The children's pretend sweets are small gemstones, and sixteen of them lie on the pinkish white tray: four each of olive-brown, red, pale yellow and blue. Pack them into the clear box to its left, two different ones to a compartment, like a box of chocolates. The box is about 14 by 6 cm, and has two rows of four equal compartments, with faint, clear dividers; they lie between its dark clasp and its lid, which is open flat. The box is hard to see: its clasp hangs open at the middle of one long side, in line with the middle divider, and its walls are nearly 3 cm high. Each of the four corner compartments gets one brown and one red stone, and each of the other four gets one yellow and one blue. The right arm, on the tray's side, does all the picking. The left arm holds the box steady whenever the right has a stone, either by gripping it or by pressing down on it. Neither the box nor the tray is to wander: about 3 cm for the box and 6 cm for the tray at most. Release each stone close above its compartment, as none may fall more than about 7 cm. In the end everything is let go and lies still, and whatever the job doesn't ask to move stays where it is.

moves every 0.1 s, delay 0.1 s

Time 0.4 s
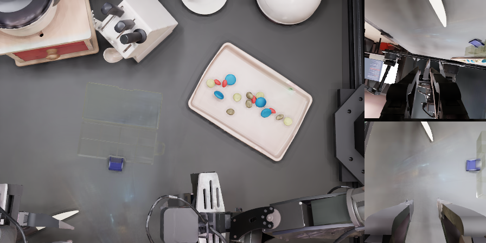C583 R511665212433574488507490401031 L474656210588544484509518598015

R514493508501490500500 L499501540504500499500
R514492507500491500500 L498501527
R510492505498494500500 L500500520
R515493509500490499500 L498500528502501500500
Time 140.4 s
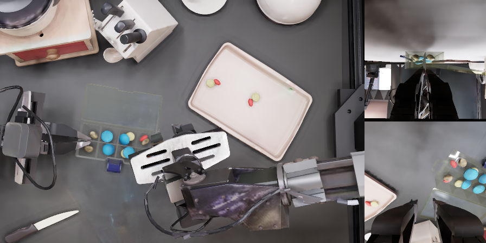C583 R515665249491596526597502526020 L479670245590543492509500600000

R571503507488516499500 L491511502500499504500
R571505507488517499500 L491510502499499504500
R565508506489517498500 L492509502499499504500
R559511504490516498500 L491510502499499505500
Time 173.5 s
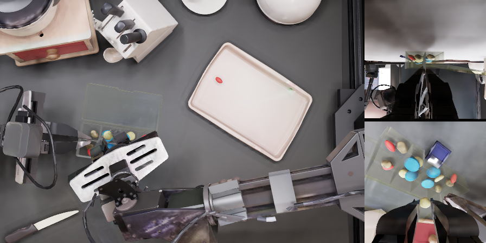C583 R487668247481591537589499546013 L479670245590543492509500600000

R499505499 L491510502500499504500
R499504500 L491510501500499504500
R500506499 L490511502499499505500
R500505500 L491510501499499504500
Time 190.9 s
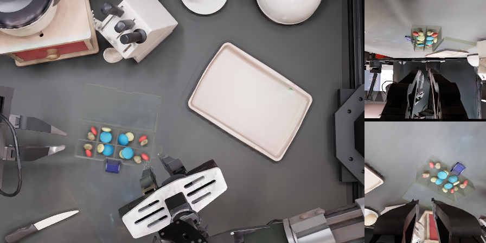C583 R507653237482591538589499546016 L470656245588546491510500599015

L497504503
L497504503
L496504503
L497504503
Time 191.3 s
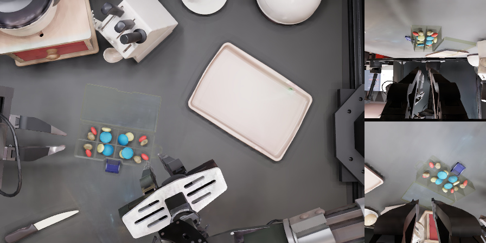C583 R507653237482591538589499546016 L470656245588546491510500599015

L497503503
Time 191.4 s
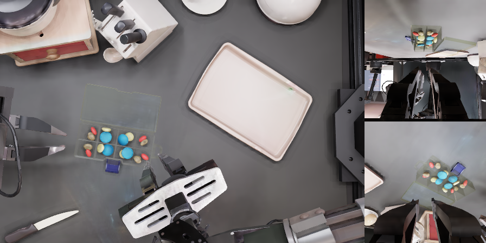C583 R507653237482591538589499546016 L470656245588546491510500599015

done
